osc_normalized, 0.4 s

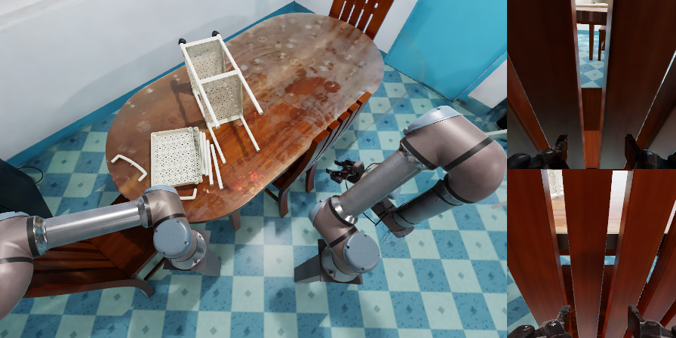R 455 -326 -40, 59 63 -50, 73 -68 -1, 64. L -89 932 -81, 70 -44 -57, -53 -85 1, 63. Camera -146 44 1021, 46 2 -89, 7 -100 2

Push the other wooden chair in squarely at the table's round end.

[0.000, 0.000, 0.000, 0.000, 0.000, 0.000, -0.44, 0.086, -0.049, -0.013, -0.002, 0.002, -0.010, -0.44]
